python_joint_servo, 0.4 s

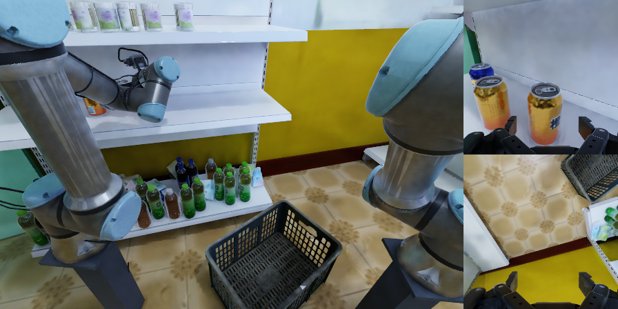R joints 45 -127 111 -96 -70 -41, 375 -547 929, 49 0 -87, 1 100 1, 88. L joints -100 -88 -132 -5 147 -220, 469 494 815, 53 75 -39, 82 -58 -1, 88. Camera -347 15 1086, 82 7 -57, 9 -100 0
right.servo_j([0.780, -2.212, 1.933, -1.668, -1.223, -0.707])
right.gripper.move(0.088)
left.servo_j([-1.746, -1.535, -2.303, -0.090, 2.557, -3.832])
left.gripper.move(0.088)

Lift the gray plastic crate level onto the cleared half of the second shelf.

left.servo_j([-1.765, -1.527, -2.304, -0.116, 2.564, -3.857])
